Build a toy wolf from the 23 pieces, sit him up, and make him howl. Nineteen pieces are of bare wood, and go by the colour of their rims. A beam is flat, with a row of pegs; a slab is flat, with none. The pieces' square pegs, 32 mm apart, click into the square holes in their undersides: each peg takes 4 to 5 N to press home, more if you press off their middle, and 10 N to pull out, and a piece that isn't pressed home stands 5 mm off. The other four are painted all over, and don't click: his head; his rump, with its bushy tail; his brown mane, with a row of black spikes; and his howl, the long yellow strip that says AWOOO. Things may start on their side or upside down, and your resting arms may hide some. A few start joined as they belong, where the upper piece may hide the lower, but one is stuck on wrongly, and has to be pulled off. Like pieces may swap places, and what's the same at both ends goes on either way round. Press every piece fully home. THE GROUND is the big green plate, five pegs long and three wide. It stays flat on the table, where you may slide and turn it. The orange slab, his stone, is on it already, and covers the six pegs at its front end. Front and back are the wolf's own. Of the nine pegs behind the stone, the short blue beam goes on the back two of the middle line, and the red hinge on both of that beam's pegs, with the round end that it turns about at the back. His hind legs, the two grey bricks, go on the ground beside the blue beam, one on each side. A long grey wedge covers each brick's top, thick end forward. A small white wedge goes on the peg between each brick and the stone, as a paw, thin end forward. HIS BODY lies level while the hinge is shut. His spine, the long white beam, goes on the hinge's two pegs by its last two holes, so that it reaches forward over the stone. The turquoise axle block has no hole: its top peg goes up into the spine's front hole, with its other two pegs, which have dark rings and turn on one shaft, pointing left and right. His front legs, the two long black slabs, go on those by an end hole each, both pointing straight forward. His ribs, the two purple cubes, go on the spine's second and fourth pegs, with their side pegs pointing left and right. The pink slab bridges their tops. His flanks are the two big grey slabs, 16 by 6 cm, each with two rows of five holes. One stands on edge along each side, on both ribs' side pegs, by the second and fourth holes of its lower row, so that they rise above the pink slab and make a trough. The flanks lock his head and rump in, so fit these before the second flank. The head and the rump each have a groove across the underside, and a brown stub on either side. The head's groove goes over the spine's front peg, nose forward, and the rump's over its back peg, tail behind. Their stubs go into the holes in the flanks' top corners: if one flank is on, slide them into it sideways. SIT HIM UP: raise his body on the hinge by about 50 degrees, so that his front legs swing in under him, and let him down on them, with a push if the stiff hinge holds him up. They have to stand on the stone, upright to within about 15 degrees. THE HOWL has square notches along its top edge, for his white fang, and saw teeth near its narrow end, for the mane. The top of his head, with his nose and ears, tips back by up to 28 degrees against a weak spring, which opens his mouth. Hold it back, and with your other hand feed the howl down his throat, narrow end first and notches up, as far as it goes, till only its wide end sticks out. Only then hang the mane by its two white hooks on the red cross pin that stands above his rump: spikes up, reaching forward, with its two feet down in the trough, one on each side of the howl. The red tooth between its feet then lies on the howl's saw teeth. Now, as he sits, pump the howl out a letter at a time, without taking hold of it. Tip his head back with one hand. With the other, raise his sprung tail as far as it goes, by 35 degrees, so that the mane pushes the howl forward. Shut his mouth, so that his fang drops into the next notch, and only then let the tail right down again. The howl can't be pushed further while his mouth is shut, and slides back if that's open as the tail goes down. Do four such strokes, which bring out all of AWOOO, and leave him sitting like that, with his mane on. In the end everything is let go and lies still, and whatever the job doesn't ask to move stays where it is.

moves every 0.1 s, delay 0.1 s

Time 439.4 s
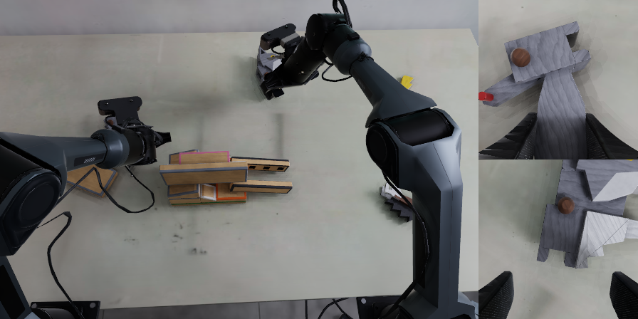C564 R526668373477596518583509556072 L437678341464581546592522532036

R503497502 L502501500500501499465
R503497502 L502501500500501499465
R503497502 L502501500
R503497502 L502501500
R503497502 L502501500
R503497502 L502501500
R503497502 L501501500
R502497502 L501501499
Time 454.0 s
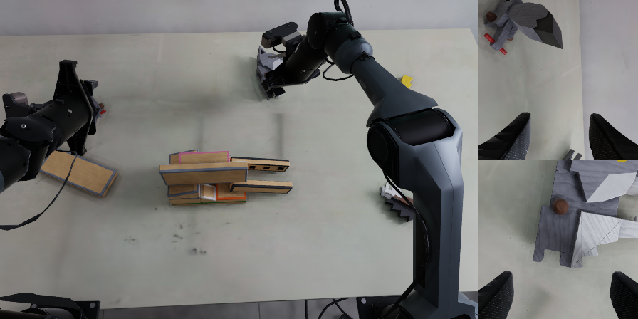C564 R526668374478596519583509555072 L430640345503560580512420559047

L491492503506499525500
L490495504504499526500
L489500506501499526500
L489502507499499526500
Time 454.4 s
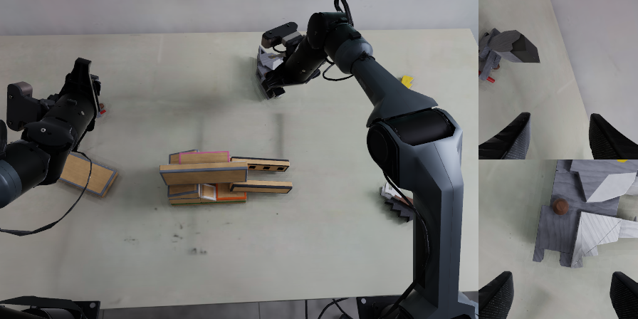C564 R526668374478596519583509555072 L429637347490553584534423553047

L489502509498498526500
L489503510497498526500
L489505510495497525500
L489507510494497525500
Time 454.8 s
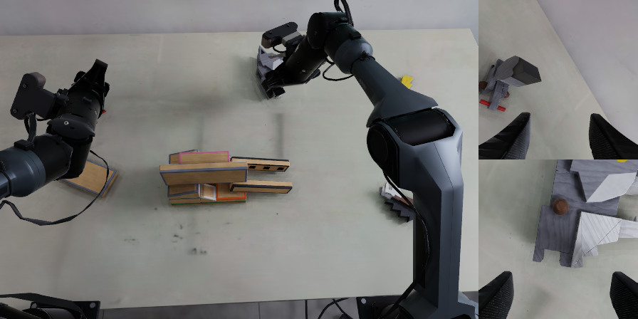C564 R526668374478596519583509555072 L427639350477552582554436555047

L489508508492497525500
L490510506491498524500
L490511504490498524500
L490513503490498523500
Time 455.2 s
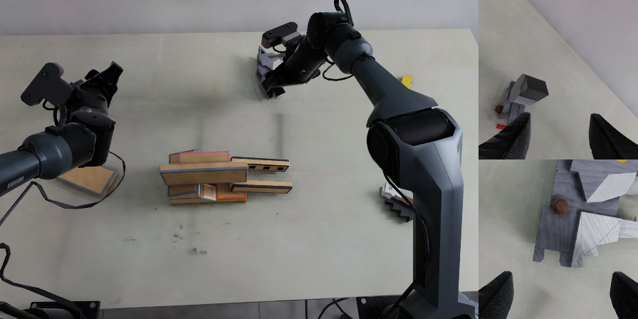C564 R526668374478596519583509555072 L426643353464552577567457560047

L491515501489497523500
L491516500488497523500
L490522501488497522500
L489526501488498520500
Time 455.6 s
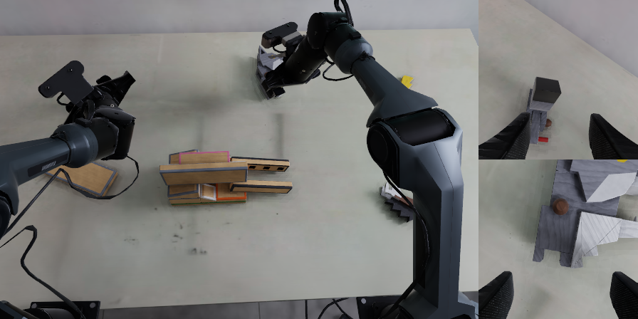C564 R526668374478596519583509555072 L424650354450552570575485565047

L491519500492498515500
L491515503496498509500
L490511505500498505500
L489511506501498504500
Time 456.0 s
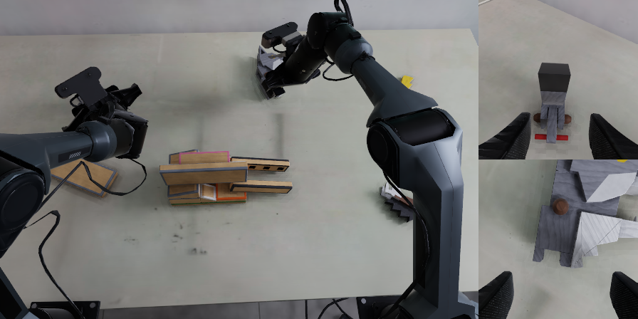C564 R526668374478596519583509555072 L422657355445552565576498565047

L489509506501498503500
L490506506501498503500
L492505505
L493504505
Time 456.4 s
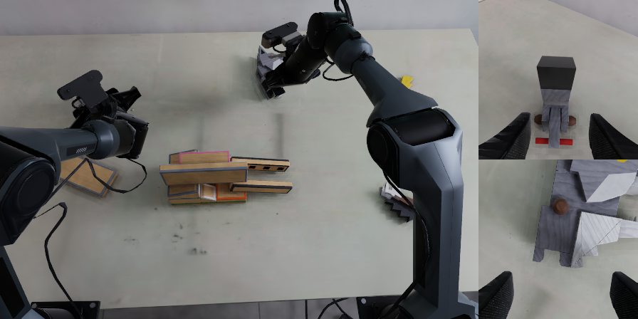C564 R526668374478596519583509555072 L420661357444552565575500566047

L493504505
L493504505
L494504504
L496502503
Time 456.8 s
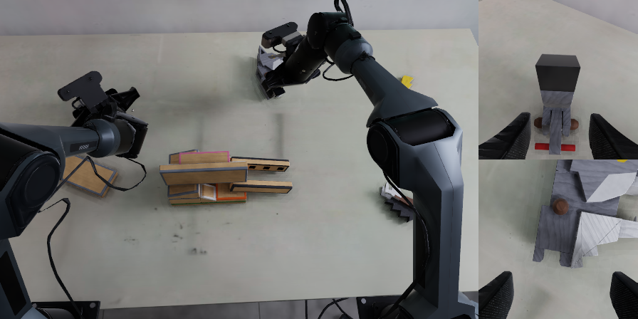C564 R526668374478596519583509555072 L419664358443551564575500566047

L497499502
L498498501
L498497501
L498498500
L497498500
L497498500
L498498500
L498498500
L497498500
L497498500
L497498500
L497498500
L497498500
L498498500
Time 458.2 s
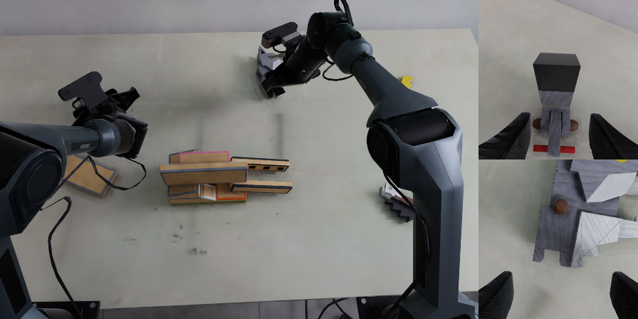C564 R526668374478596519583509555072 L418664359444551565575500566047

L498498500
L498498500
L498498499
L498498499
L498498500
L498498500
L498498499
L498498499
L498498500
L498498500
L492504504501501502500
L487509508501503502500
L488508507501502502500
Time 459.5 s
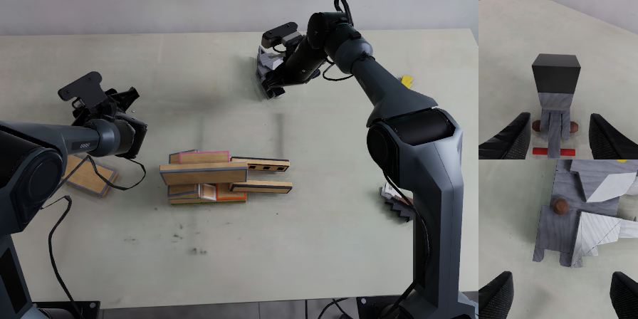C564 R526668374478596519583509555072 L417665360444550566576500565047

L490509508
L492510508
L494509509
L495505507
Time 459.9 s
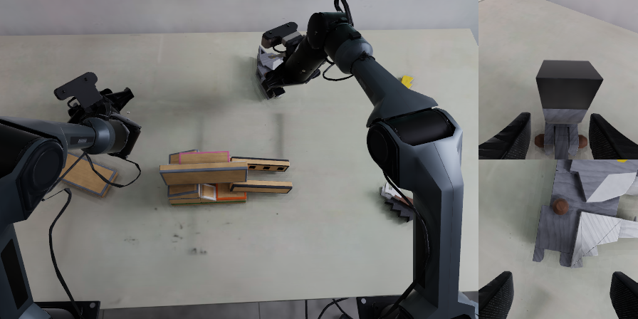C564 R526668374478596519583509555072 L414668362444549566577501564047

L496503507
L497503507
L497504507
L496504506
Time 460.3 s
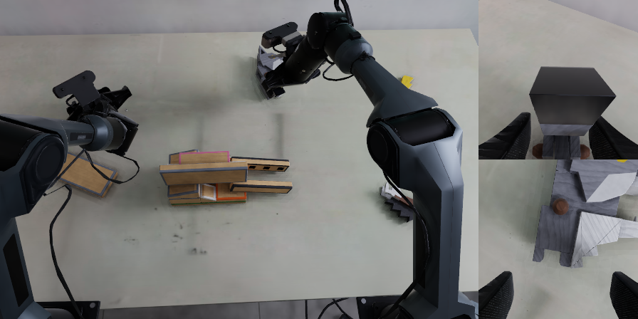C564 R526668374478596519583509555072 L412669365444549566577501564047

L496504506
L497503505
L499502504
L500500502
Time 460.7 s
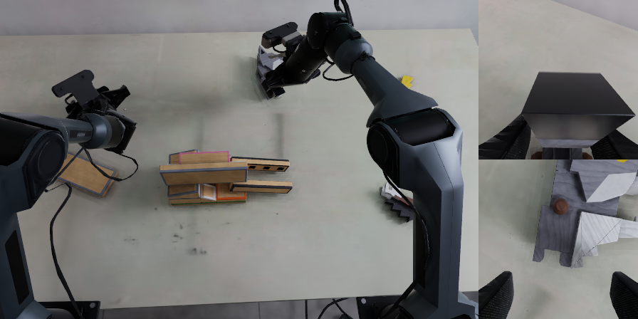C564 R526668374478596519583509555072 L410671366444549566577501564047

L501500501500501500460
L501500501500501500460
L501500501500500499469
L500500500500500499477
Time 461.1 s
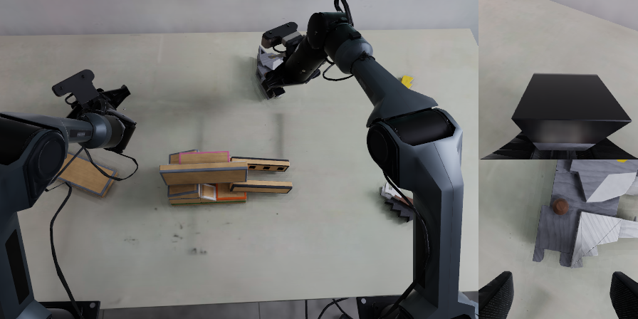C564 R526668374478596519583509555072 L411671366444549567577501564024

L500500500500500500477
L500500500500500500477
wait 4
L500478500501500499490
L501456500
L507449507506502493490
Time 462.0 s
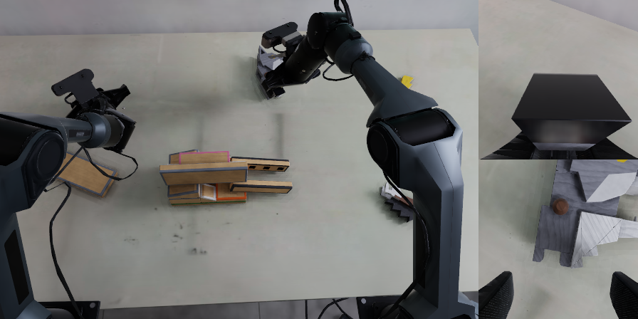C564 R526668374478596519583509555072 L411669367445550567577501563024

L513450514512503488490
L519457518516505484490
L522460519516506483490
L524459518516507482490
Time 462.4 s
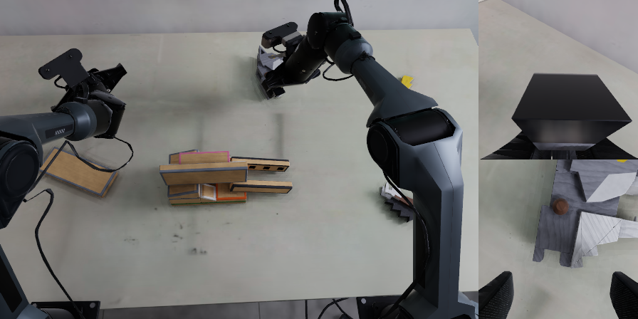C564 R526668374478596519583509555072 L415656370453550573578485560024

L524457517516507481490
L524456514515507481490
L525455512514507480490
L525454509513508480490
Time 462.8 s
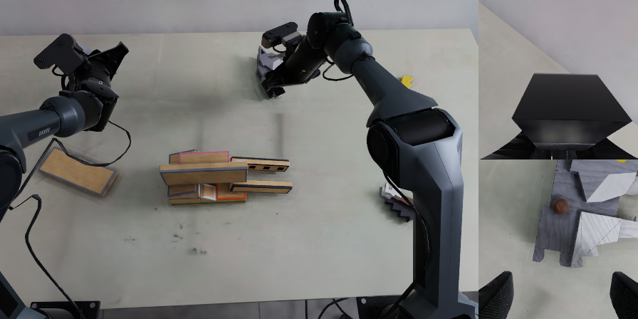C564 R526668374478596519583509555072 L424645376471546584576457549024

L525453507512508479490
L525453504511508479490
L526453501510508479490
L525453496508508478490
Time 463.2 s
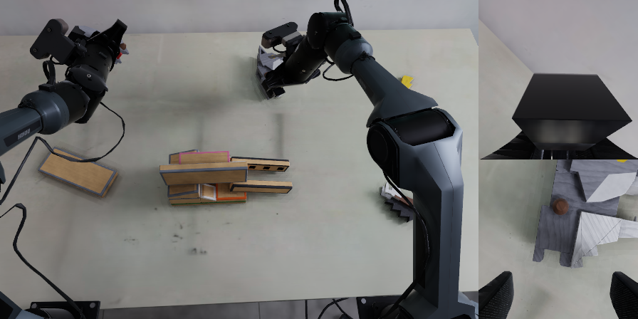C564 R526668374478596519583509555072 L431636377487543589567438540024

L525453493506508478490
L522454489503508478490
L521455485501507478490
L517459480498506478490
